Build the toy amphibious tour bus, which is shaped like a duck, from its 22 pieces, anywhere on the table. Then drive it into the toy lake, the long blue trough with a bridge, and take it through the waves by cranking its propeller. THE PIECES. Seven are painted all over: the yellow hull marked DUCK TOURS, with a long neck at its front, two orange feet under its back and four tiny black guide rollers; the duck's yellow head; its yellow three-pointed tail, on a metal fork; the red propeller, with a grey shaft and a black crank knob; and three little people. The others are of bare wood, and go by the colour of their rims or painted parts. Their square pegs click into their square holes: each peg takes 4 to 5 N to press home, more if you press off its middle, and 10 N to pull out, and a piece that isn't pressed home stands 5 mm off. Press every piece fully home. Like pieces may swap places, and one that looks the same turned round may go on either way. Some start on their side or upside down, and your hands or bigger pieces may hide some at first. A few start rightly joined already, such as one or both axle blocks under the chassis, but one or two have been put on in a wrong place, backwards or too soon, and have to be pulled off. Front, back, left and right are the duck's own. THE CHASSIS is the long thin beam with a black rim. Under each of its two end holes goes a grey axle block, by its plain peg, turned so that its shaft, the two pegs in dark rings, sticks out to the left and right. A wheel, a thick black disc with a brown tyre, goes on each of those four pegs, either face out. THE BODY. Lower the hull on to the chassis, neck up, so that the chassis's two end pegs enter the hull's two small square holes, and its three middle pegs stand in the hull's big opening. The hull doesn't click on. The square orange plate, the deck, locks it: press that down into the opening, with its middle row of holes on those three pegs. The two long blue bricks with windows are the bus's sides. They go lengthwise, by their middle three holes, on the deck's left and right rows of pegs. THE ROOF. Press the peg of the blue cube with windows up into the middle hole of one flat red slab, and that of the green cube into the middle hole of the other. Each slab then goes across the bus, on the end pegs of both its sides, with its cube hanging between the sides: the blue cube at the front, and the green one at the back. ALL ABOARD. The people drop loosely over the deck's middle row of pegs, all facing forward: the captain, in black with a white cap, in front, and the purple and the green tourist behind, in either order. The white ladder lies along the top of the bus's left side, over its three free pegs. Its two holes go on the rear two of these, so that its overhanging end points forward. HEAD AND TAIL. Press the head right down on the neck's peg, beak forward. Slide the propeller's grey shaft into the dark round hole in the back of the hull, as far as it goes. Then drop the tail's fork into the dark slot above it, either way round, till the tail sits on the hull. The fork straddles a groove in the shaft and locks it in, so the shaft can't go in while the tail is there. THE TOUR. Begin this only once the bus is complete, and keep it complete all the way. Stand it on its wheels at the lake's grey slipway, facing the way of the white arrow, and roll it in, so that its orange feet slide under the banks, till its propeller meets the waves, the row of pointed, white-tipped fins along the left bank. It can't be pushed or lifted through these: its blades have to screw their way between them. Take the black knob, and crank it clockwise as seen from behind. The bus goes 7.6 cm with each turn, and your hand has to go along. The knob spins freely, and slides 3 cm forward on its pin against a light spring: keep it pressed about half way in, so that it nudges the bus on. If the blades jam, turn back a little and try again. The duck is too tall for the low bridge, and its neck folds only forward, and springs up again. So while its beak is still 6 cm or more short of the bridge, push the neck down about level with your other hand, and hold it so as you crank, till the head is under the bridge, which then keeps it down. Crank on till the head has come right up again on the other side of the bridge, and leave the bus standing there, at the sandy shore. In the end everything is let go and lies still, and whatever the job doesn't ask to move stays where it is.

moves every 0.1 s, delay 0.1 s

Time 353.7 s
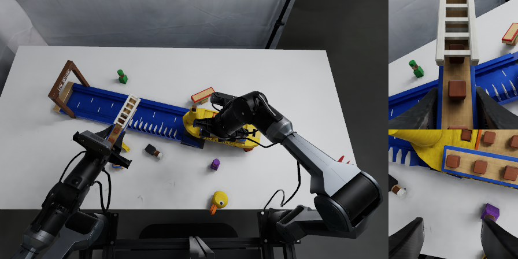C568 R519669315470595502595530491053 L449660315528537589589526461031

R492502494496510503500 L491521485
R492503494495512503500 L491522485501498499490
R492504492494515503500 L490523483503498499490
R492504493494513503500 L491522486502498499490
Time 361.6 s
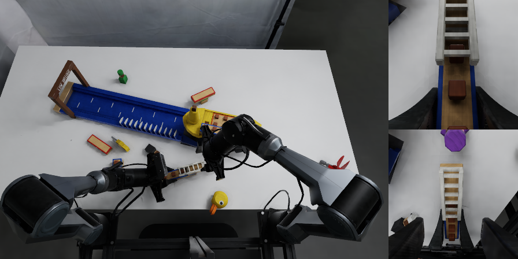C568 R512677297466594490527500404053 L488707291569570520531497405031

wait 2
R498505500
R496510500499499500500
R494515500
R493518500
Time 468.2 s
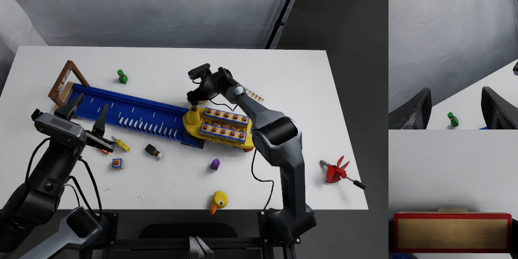C568 R515700372484593532589500546095 L449613314523513596589536473047

R499492502
R499486502
R500478501
R500470500
R500470500
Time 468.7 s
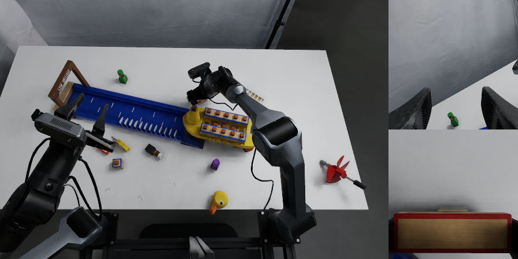C568 R515699372484594532589500546095 L449613314523513596589536473047

R500472500
R500480500
R500486499
R500489500
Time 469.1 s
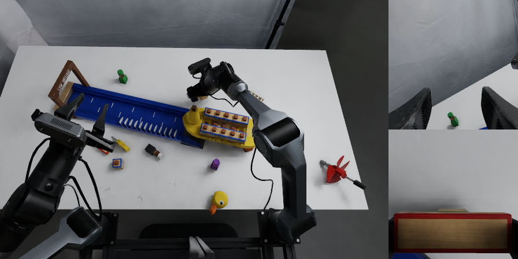C568 R515694372484593532589500546095 L449613314523513596589536473047

R500489500
R500489500
R499489500
R499489500
R500489500
R500490500
R500490500
R500490500
R500490500
R500490500
R499491500
R499493500
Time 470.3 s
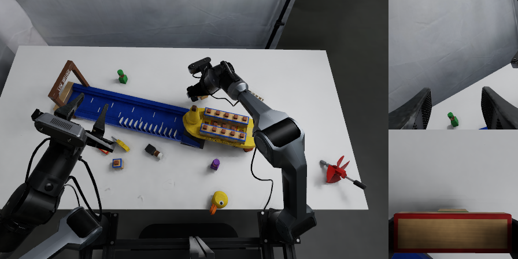C568 R515692372484593532589500546095 L449613314523513596589536473047

R499496500
hold
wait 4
R505489499502497500490
R510480499502495500490
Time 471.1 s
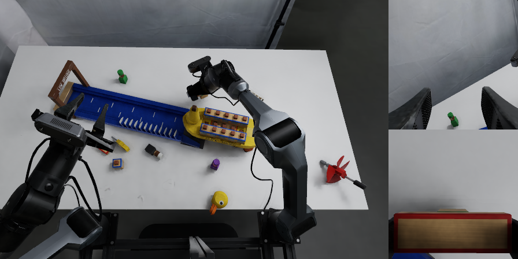C568 R515691372484593532588499547095 L449613314523513596589536473047

R519466497504491499490
R526457494505488499490
R533453488505484498490
R536452482505481497490
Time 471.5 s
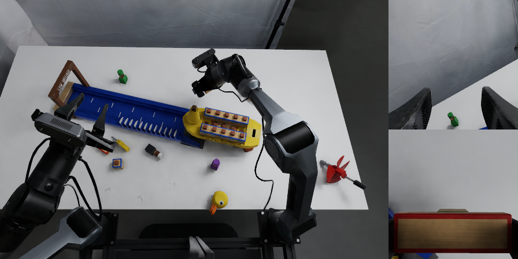C568 R520678371480591536582496557095 L449613314523513596589536473047

R537461473503479496490
R538469467502478495490
R534484463499479495490
R530495462497481496490
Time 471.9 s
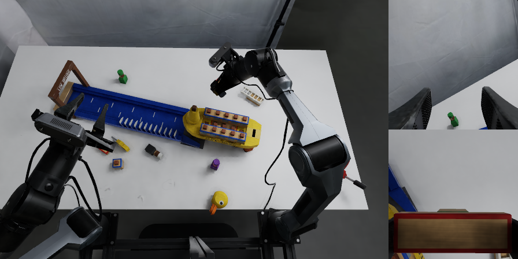C568 R531662364474590535566489575095 L449613314523513596589536473047

R524501467496484497490
R521507466495485498490
R519511463494485498490
R518513462494486498490
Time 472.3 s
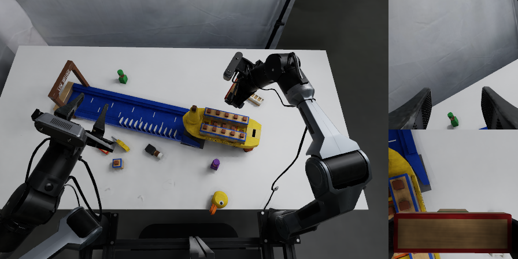C568 R539661353471592528549489586095 L449613314523513596589536473047

R516516460493486499490
R514517462493487500490
R512516465493489501490
R509513473494492501490
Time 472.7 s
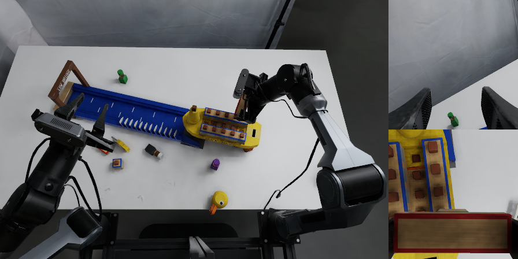C568 R544664341469593518534494594095 L449613314523513596589536473047

R507513479495494501490
R505514482496495501490
R504515484496496501490
R503514487496497501490
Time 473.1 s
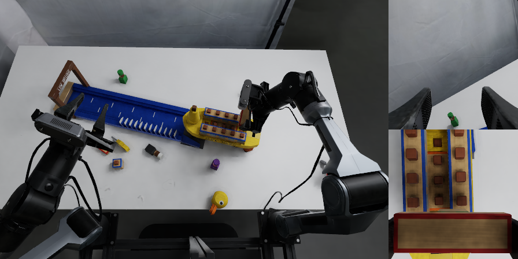C568 R546667334468594512526497596095 L449613314523513596589536473047

R503511490497498502490
R502508493497499502490
R502509495
R501511496
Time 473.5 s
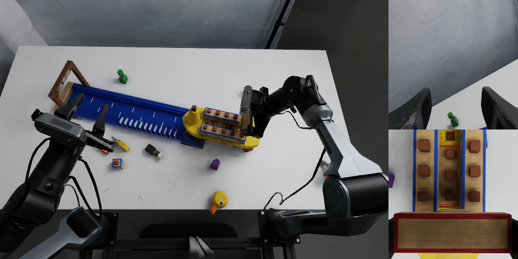C568 R547669332466594509522499597095 L449613314523513596589536473047

R501513497
R501512499
R501509501
R501507501
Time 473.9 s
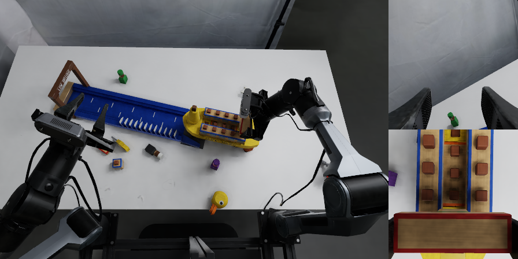C568 R547672330466594507522500598095 L449613314523513596589536473047

R501506501
R501506501
R501505501
R502505501
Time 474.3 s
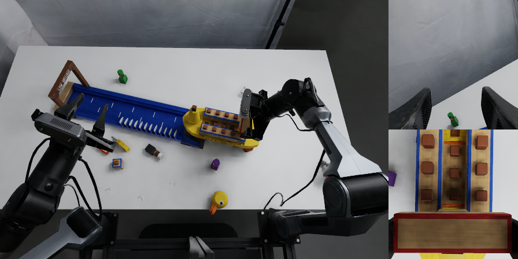C568 R547672330466594507522500598095 L449613314523513596589536473047

R501505501
R501505500
R501505500
R501505500
R501504500
R500504500
R500503500
